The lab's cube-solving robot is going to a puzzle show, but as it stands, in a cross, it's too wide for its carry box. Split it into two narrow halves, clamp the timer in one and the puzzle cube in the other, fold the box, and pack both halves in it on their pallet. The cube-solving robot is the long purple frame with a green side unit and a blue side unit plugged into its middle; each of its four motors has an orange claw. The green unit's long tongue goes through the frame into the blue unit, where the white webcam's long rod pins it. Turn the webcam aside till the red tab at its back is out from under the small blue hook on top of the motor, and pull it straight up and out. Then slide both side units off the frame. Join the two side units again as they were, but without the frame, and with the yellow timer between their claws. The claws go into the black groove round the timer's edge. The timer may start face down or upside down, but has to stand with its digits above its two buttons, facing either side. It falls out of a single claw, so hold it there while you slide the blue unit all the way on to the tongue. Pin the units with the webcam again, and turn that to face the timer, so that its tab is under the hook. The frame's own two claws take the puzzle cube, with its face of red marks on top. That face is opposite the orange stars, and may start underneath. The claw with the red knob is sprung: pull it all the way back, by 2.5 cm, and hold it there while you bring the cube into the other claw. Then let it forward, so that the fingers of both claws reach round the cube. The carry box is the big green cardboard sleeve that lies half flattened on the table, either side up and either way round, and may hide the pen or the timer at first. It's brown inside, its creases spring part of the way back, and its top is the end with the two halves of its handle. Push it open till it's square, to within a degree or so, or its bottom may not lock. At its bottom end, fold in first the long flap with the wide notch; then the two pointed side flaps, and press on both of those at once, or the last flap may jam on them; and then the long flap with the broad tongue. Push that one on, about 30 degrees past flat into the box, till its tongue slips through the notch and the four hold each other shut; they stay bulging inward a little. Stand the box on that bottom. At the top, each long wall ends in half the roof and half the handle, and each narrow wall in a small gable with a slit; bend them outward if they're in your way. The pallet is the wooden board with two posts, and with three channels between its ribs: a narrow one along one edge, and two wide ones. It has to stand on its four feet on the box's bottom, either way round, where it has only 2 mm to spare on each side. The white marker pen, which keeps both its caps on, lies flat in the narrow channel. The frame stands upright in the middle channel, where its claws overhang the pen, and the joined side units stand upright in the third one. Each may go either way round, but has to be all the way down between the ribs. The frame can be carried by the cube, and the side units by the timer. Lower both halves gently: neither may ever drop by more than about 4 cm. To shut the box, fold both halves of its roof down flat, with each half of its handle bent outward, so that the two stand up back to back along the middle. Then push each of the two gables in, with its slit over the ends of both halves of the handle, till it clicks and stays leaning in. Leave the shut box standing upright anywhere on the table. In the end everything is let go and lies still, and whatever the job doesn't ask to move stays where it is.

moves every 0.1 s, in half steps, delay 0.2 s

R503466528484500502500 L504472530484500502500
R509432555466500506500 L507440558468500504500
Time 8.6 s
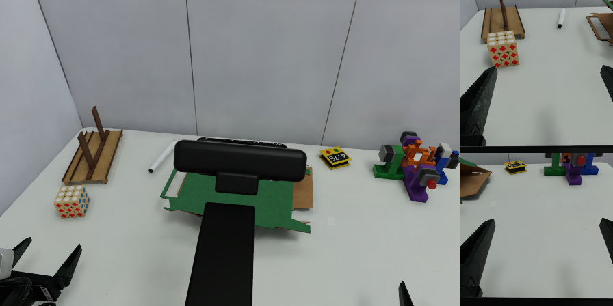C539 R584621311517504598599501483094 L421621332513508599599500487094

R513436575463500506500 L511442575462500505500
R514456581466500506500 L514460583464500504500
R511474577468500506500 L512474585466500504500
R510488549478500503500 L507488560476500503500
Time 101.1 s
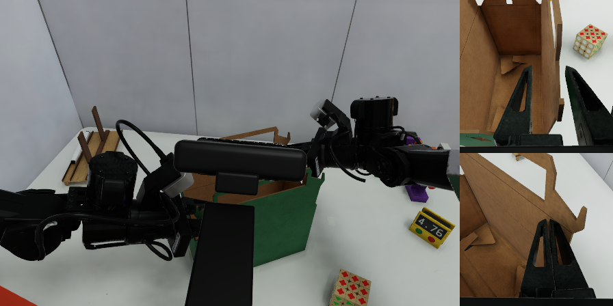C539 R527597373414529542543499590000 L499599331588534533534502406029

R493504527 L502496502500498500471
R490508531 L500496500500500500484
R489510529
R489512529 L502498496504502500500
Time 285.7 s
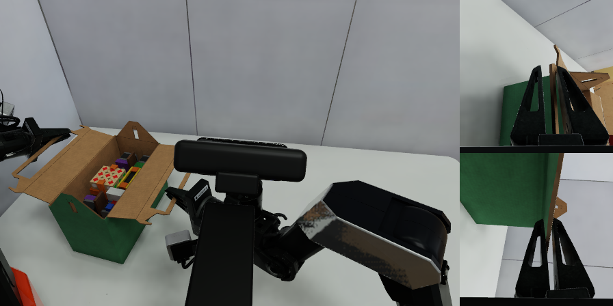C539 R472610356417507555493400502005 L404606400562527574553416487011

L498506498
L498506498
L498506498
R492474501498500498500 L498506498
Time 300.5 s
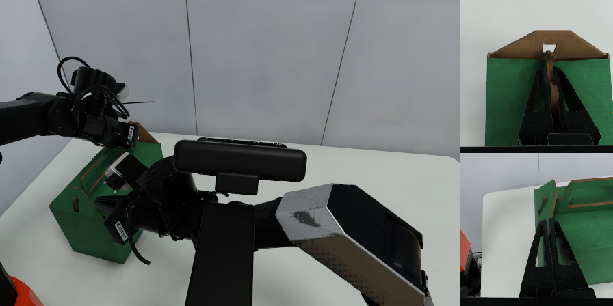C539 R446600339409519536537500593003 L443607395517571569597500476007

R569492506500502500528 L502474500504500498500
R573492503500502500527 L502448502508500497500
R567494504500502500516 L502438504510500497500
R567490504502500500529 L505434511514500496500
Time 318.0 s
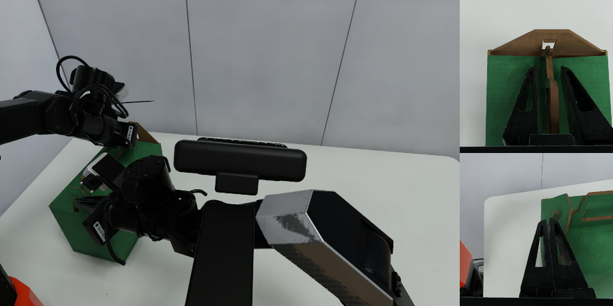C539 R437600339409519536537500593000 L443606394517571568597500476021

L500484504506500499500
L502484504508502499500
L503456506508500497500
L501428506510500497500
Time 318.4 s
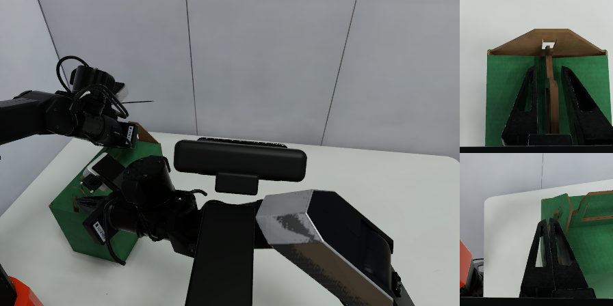C539 R437600339409519536537500593000 L443606394517571568597500476021

L504414516512500497500
L505424524510500499500
L512448547506500499494
L515468561502500500494
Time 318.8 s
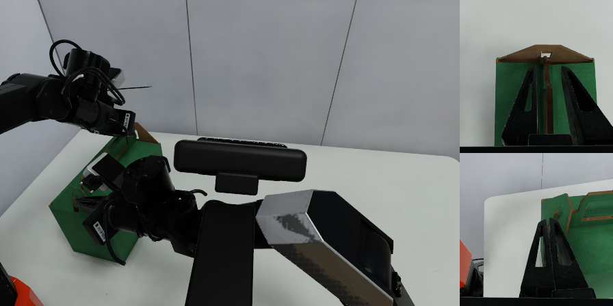C539 R437600339409519536537500593000 L444596394518570569597499476021

L513484555502500500493
L509500545500500500500
L506506537
L508506533500500500500
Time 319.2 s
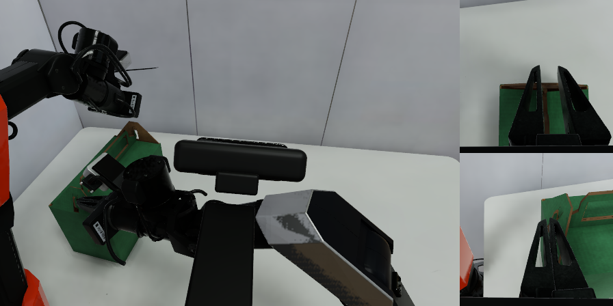C539 R437600339409519536537500593000 L446592403517570569597500476014

L505504528
L505498524
L502500514
L501498508
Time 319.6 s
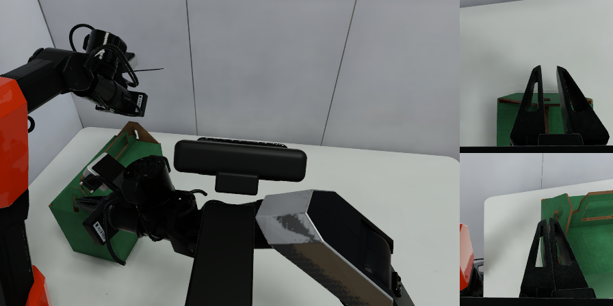C539 R437600339409519536537500593000 L447596407517573567597500476013

L498500502
L498498500
L500492500506500497500
L500486500506500497500
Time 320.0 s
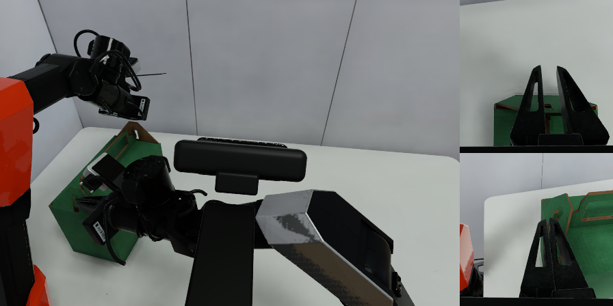C539 R437600339409519536537500593000 L447599408517573566597500476013

L500482502506502499500
L500480504508502499500
L500480504508500497500
L500482504508500497500
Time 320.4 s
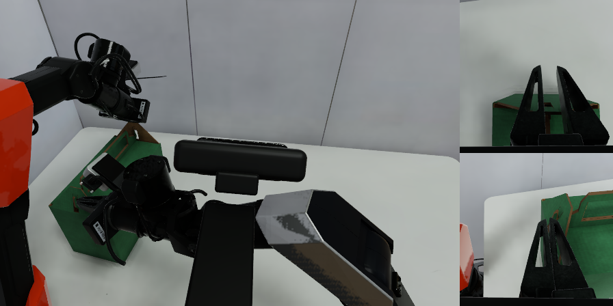C539 R437600339409519536537500593000 L447600408517573566597500476013

L498482504506500499500
L498482504506500499500
L500482504506500499500
L500480504508500497500
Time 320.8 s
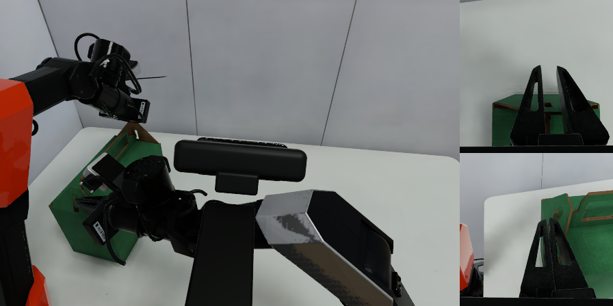C539 R437600339409519536537500593000 L447600408517573566597500476013

L500480504508500497500
L500482504506500499500
L500482504506500499500
L500482504506500499500
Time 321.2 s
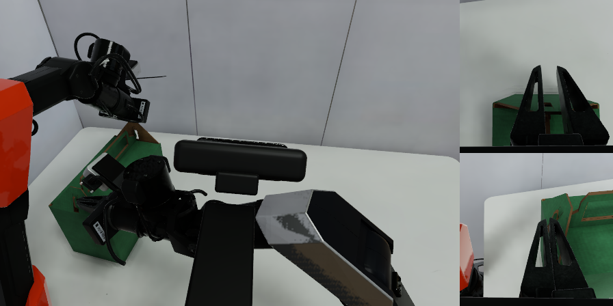C539 R437600339409519536537500593000 L447600408517573566597500476013

L500482504508502497500
L500482504508502497500
L499482506508500499500
L500482504506500499500
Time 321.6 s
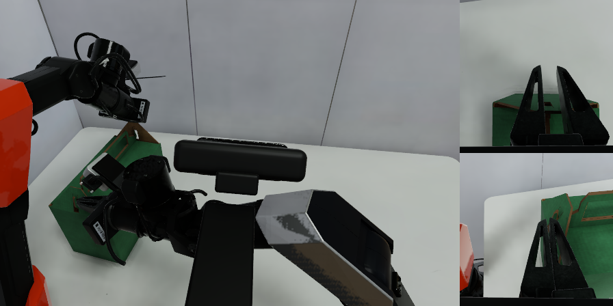C539 R437600339409519536537500593000 L447600408517573566597499476013

L500480504506500499500
L497480492
R500498500 L494478481504502500500
L493480473500502500500
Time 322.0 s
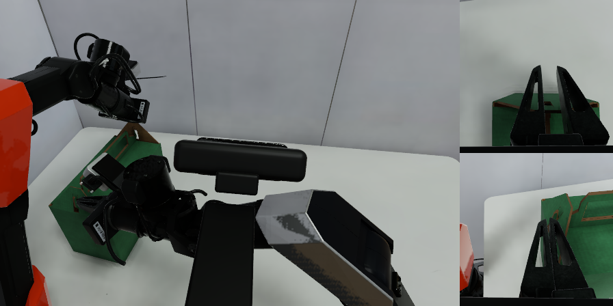C539 R437600339409519536537500593000 L447600408517574566597499476013

R500496500 L493480475496502500500
R502496500 L494484481494502501500
R502494500500500502500 L494486487494502501500
R500494500 L495492491496500500500
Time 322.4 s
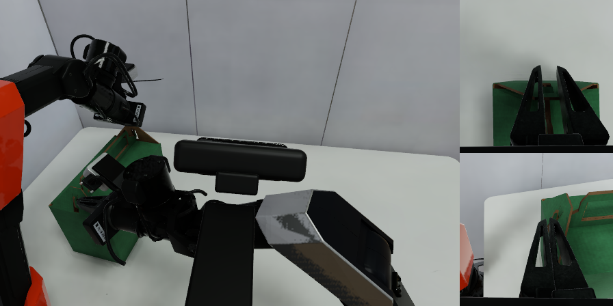C539 R437600339409519536537500593000 L446600402516577561597499475013

R500498500 L497494492498500502500
L497494494498500502500
L499494494498500500500
R529494503 L500492500
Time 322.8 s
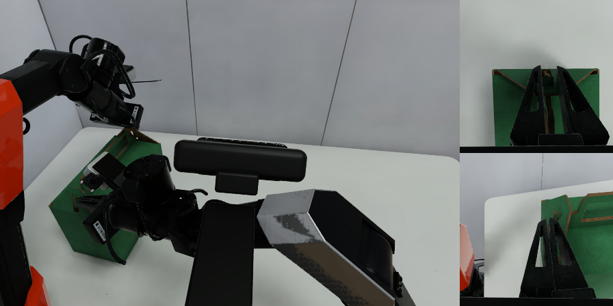C539 R437599339409519536537500593000 L445601399516581556597499475013

R559490503 L500490502
R565484504 L500488504
R569480508502502502516 L503484510508502499500
R573486503502500500516 L504478518512502497500
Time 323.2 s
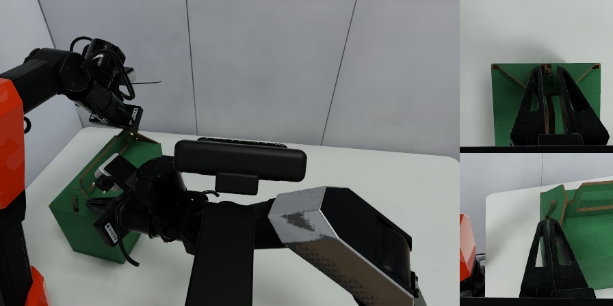C539 R443599338409519536537501593000 L445602398515583554597499475013

R567490504500500500512 L504478520514500496500
R569484506500500502529 L505478522514500496500
R573486503500500500527 L504476520514500496500
R567488504502500500516 L504478518512500499500
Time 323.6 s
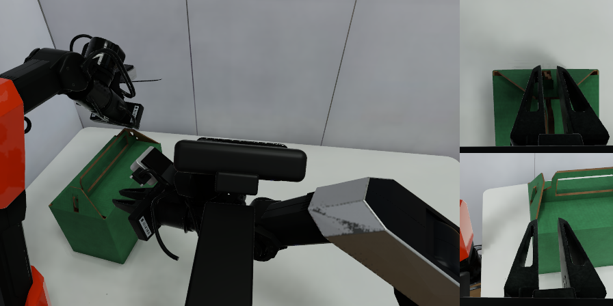C539 R456597339409519536537501593022 L445600400516580557597499474013

R567482504502500502529 L501456508516500496500
R573486503500500500527 L500436500518500496500
R567486504500502500516 L500430496520500496500
R539488503 L496428480522500495527
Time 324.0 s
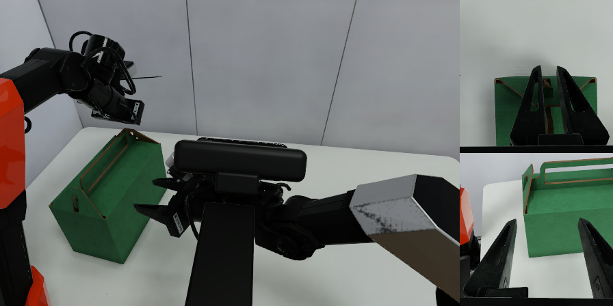C539 R468595339408519535536501593061 L446598402517578560597499474013

R512496501 L490438467520500496527
L490440463518500496517
R502504502 L493454477514500496500
R500504502 L494462481512500497530
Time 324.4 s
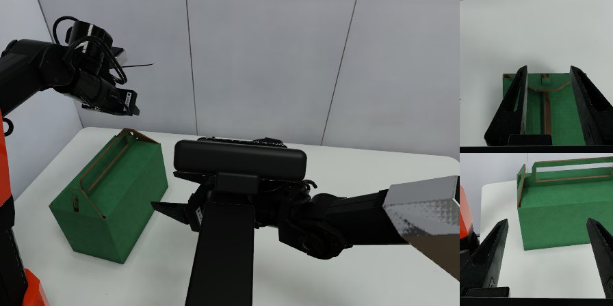C539 R475592339408517536537501593070 L444589398518572567597499475038

R500504502 L496468480512500499529
L496468480512500499517
L496466482512502497500
L496468484512502497500
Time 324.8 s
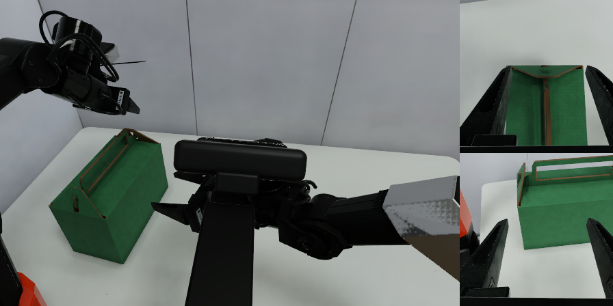C539 R475592339409518536537501593070 L443585394518570569597500475067

L496472486512500497500
L498472486510500499500
L498472486510500499500
L499472490510500497500
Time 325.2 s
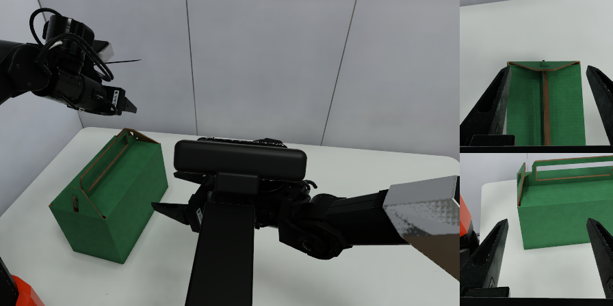C539 R475592339408518536537500593070 L442583391519568571597499475068

L499476494510502497500
L500480498508502499500
L500482500506500499500
L500482502506500499500
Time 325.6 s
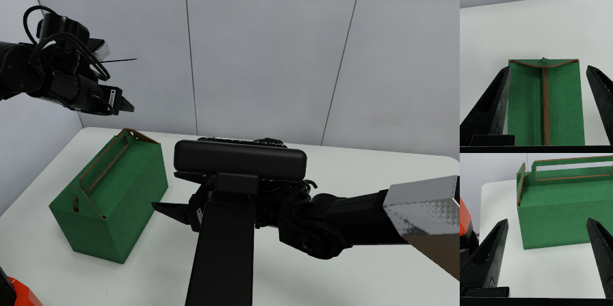C539 R475592340408518536537500593070 L442582389519567572597500475068

L502484502506500497500
L502484502506500497500
L500484502506500499500
L500484502506500499500
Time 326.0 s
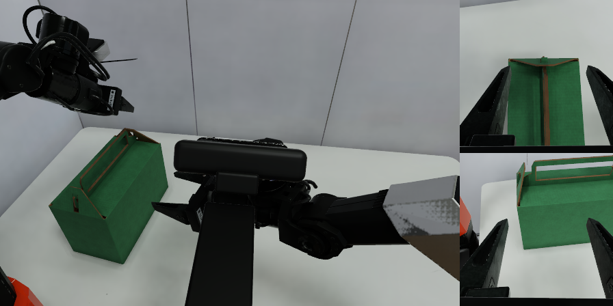C539 R475592340408518536537500593070 L442582389519567572597500475068

L500484502508500499500
L500484502508500499500
L502484502506502499500
L502484502506502497500
L500484502506500497500
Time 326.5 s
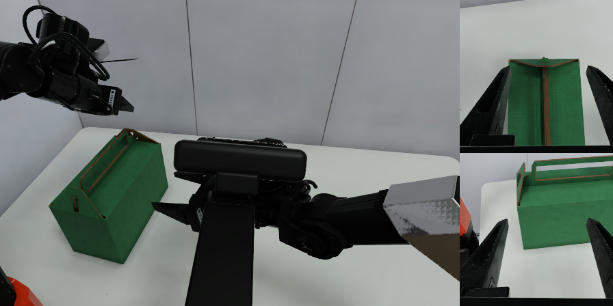C539 R475592340408518536537500593070 L442582389519567572597500475068

L500484502508500499500
L502484502508500499500
L502482502506500497500
L500482500506500499500
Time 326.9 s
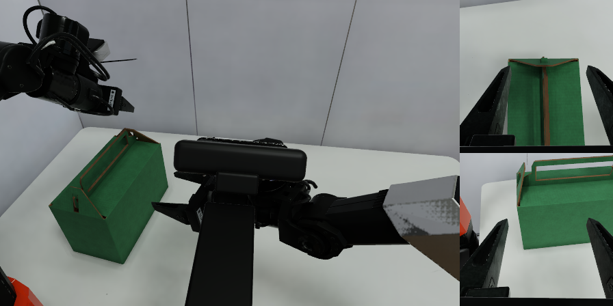C539 R475592340408518536537500593070 L442582389519567572597500475068

L500484500506500499500
L500482502508502499500
L502482502508502499500
L507502523502500500494
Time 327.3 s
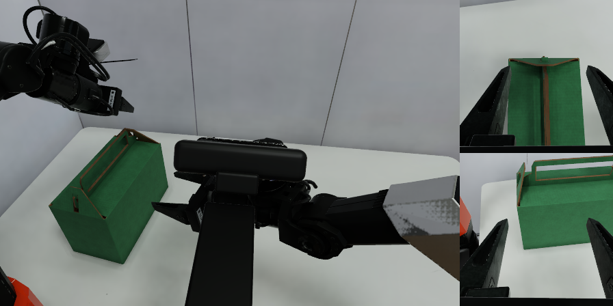C539 R475592340408518536537500593070 L442582389519567572597500475068

L512522547496500500494
L512528549494500501488
L512536551492500501488
L514534551492500501488
L509524541496500500488
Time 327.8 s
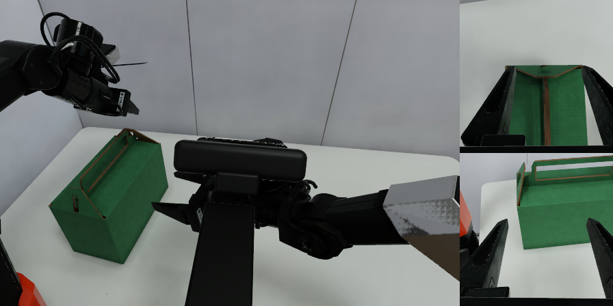C539 R475592340408518536537500593070 L444587395518571568597500475057

L506528530496500502488
L504526520496500502488
L504522518498500500488
L501518506496500500488
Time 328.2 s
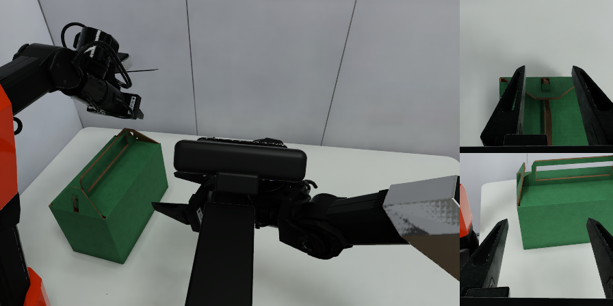C539 R475592340408518536537500593070 L445594401517575564597500475041

L498512496496500500488
L498500496498500500488
L497496494498500500490
L497496494498500500495
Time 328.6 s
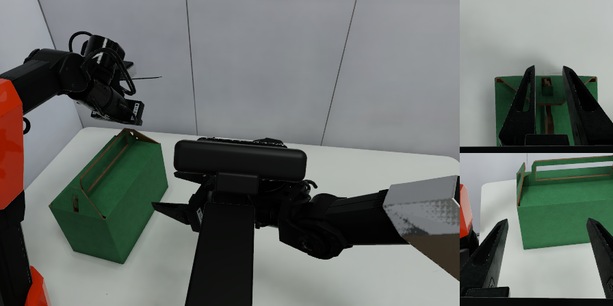C539 R475592340408518536537500593070 L445599401516579559597500475022

L500492498
L500490498502500500500
L500490496
L500492496502500500500
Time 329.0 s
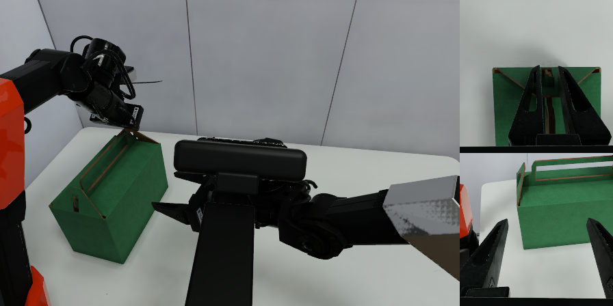C539 R475592340408518536537500593070 L445601399515582556597500475015

L500490496
L500490498
L500488500
L500484502506500497500
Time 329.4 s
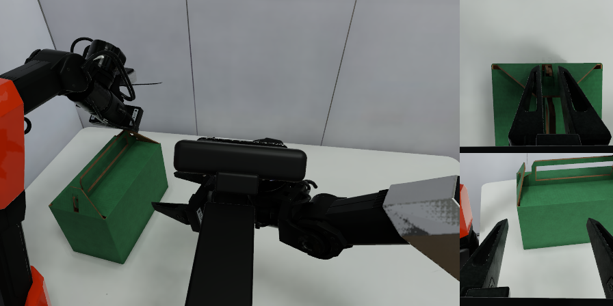C539 R475592340408518536537500593070 L444602398514583554597500475015

L500484504506500497500
L500484504508500497500
L500484504506500497500
L500484504506500499500
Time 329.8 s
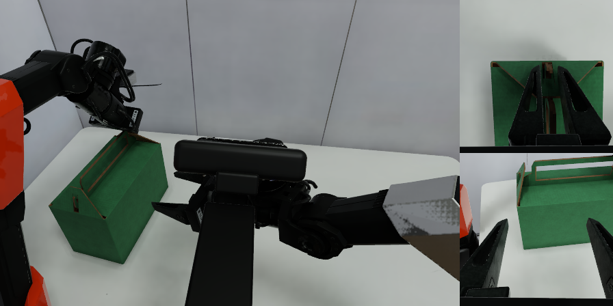C539 R475592340408518536537500593070 L444603398514583554597500475015

L500484504506500499500
L502484504506500497500
L502484504506500497500
L501484506506500499500
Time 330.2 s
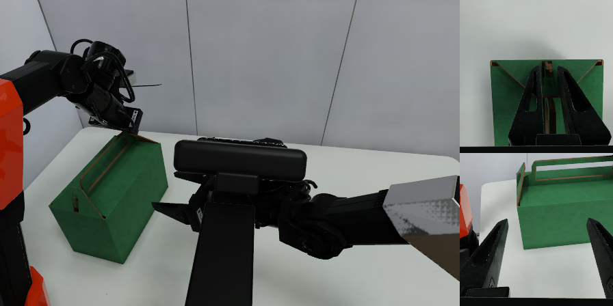C539 R475592340408518536537500593070 L444603397514583554597500475015

L501484506506500499500
L503486506506502497500
L502486504506502497500
L500488504506500499500
L501486506508500499500
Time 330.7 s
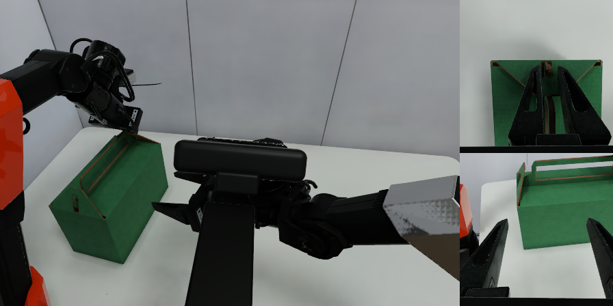C539 R475592340408518536537500593070 L444602397515583554597499475015

L501486506506500499500
L500486504506500499500
L500484504506500499500
L500484504506500499500
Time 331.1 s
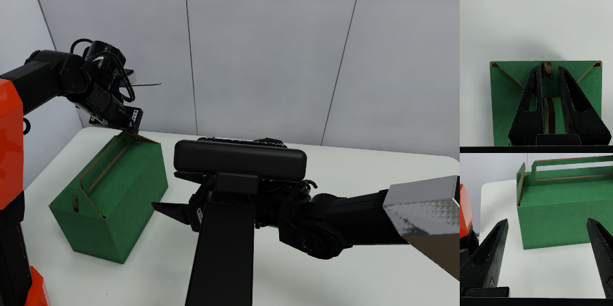C539 R475592340408518536537500593070 L444603398515583554597499475015

L500484504506500497500
L500486504506500497500
L501486506508500499500
L502480514510500499500
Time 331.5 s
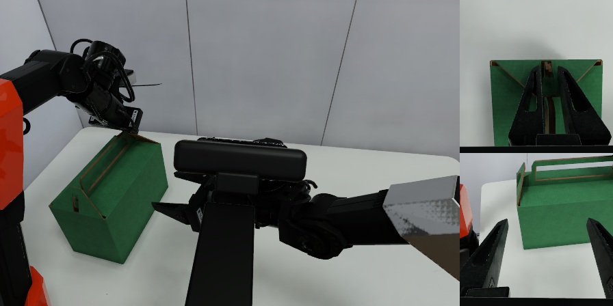C539 R475592340408518536537500593070 L444603397515583554597499475015

L504476518512502497500
L507474521512500497500
L505472526512500497500
L504454516514500496500
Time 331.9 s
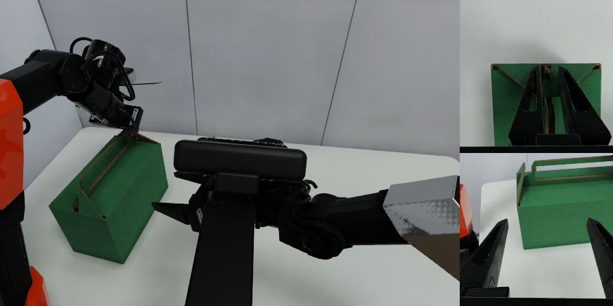C539 R475592340408518536537500593070 L445602399515582555597499475015

L500436504518500496500
L494418487522500495521
L492406471526500495521
L489402457529500492540
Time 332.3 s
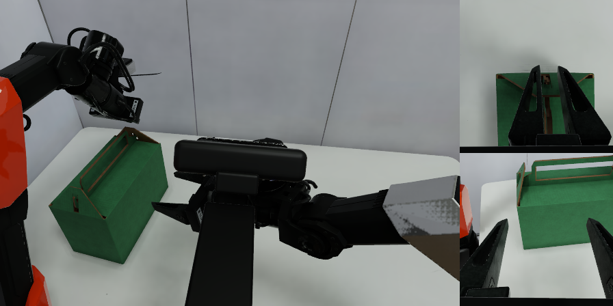C539 R475592340408518536537500593070 L445596400516579559597499475019

L486402447531500492535
L490430463524500495523
L496458482514500496506
L502480498508502499500
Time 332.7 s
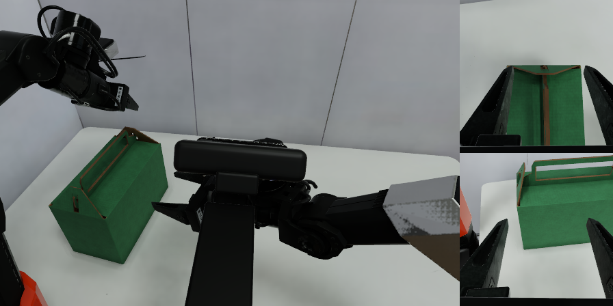C539 R475592340408518536537500593070 L443582393518570569597499475066

L502486502
L502486502
L502486502
L502486502
L502486502
L502488500
L502490500
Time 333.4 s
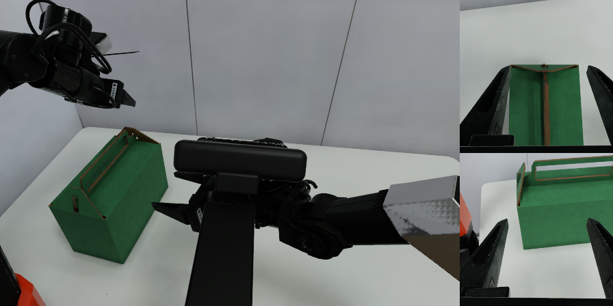C539 R475592340408518536537500593070 L442580392519568571597500475069

L502490500
L500490500
L500488500
L500488500
L500488500
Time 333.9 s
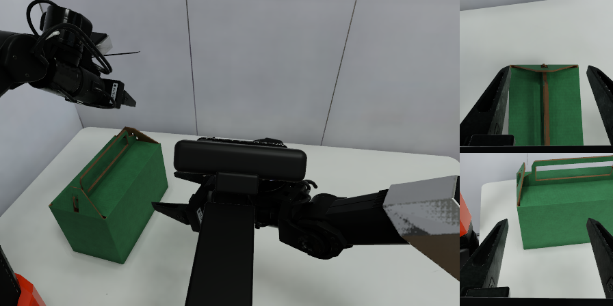C539 R475592340408518536537500593070 L443580392519567571597500475069

L500488500
L500488500
L500488500
L500490500
L500494500
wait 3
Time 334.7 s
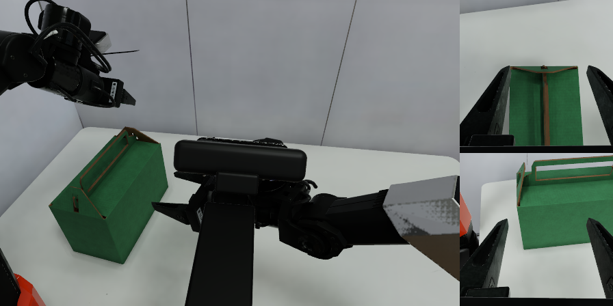C539 R475592340408518536537500593070 L443579392519566572597500475069

hold
hold
hold
hold
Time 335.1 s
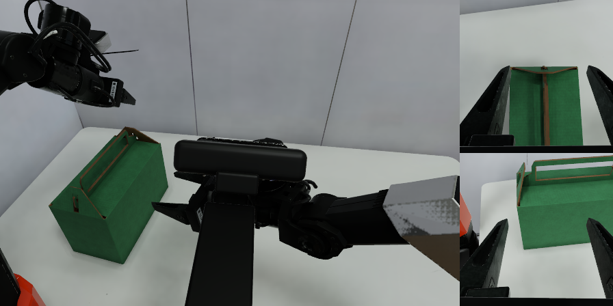C539 R475592340408518536537500593070 L443579392519566572597500475069

done
